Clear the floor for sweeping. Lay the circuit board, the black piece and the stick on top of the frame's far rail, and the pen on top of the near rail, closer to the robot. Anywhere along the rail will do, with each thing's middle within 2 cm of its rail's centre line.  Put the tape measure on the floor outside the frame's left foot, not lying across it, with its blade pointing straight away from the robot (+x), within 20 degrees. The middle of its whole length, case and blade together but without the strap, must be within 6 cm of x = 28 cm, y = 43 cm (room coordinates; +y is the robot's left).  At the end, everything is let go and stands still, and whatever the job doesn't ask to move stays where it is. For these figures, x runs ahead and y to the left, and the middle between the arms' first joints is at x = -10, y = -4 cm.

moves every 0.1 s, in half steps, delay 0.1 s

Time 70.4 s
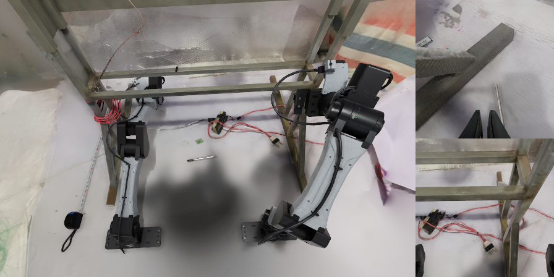C558 R570622362496557582600500504098 L410715447437553557569504572008

L535466452512490501500
L541470450514492501512
L541456450518492501512
L535446452518492501507
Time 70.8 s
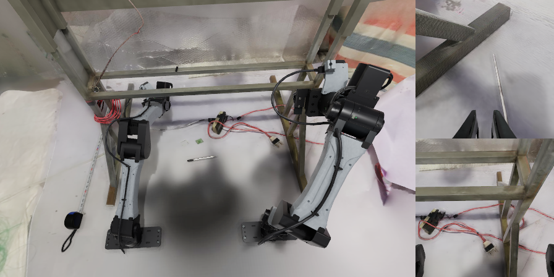C558 R570622362496557582600500504098 L419719438438555556570506571016

L524436465520492499500
L509448478520492499510
L499460488520492499509
L492468492516492501500
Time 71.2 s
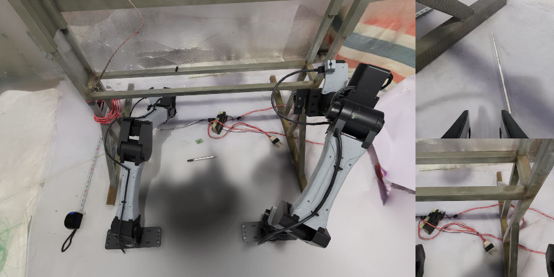C558 R570622362496557582600500504098 L425720432438554557570505571027

L496470498512494501500
L500462506512496499500
L501464510512496499500
L501468512510498497500
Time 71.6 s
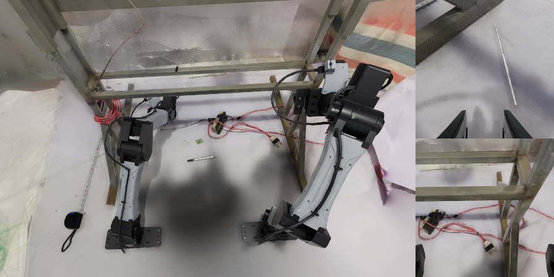C558 R570622362496557582600500504098 L425722430438555557570505571029

L503474514508500496500
L505478514508500496500
L503478516508500496500
L501476514508498498500
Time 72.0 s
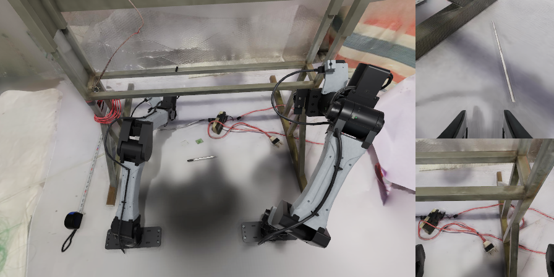C558 R570622362496557582600500504098 L425723430440556557571505570029

L499474514508498498500
L499472516510496499500
L499472516512496499500
L499470518512496501500
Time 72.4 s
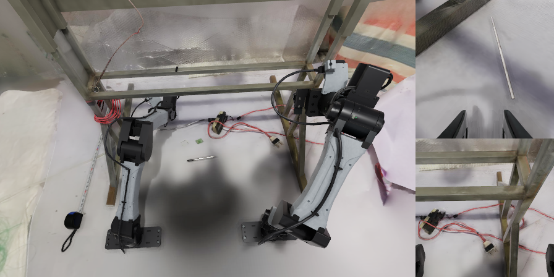C558 R570622362496557582600500504098 L426724430441557557572505569029

L499470516512496501500
L499470516512496501500
L497470516512496501500
L497470516512496501500
L497470516512496501500
L497470516512496501500
L497470516512496501500
L497472514510496501500
L497478510508496500500
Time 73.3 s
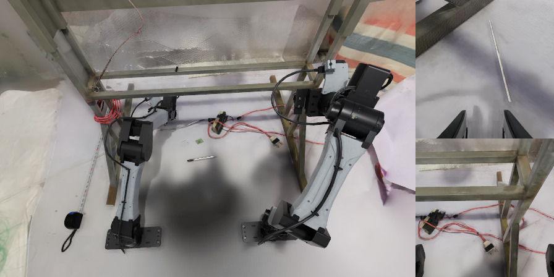C558 R570622362496557582600500504098 L426722431441556558572503570029

L496486506506496500500
L496490504
L498492504
L498492504
L496492502
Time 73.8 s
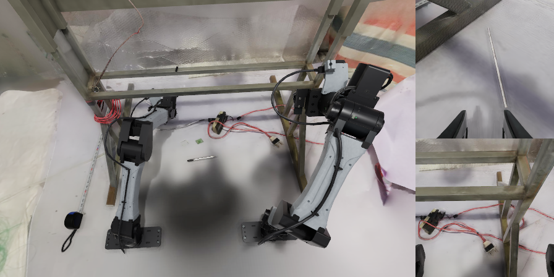C558 R570622362496557582600500504098 L426721432441555559571502570029

L496494502
L498494502
L496494502
L496494502
L498494502
L498494502
L498494502
L498494502
L496494502
L498494502
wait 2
